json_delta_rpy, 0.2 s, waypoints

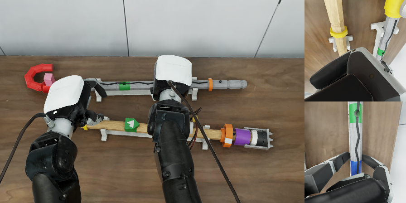R 613 4 28, 15 15 -98, 99 2 15, 22, tips -2 136 179, -6 174 176, -16 123 109, -30 128 112, -51 130 118. L 522 126 95, 12 -56 -82, 98 -6 18, 40, tips 49 131 169, 45 190 164, 39 129 100, 54 130 101, 76 130 103. Camera 150 8 844, 46 0 -89, 1 -100 0

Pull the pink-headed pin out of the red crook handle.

{"right": {"position": {"x": 0.0, "y": 0.1, "z": 0.0}, "rotation": {"roll": 0.0, "pitch": 0.0, "yaw": 0.1}, "grip": 0.00, "thumb": {"thumb_x": -0.2, "thumb_y": -0.4, "thumb_z": 0.1}, "index": {"index_x": 0.0, "index_y": -0.5, "index_z": -0.1}, "middle": {"middle_x": 0.0, "middle_y": 0.0, "middle_z": -0.1}}, "left": {"position": {"x": 20.0, "y": 32.5, "z": 6.8}, "rotation": {"roll": 0.4, "pitch": -0.1, "yaw": 1.3}, "grip": 0.39, "thumb": {"thumb_x": -0.3, "thumb_y": 0.9, "thumb_z": -0.1}}}
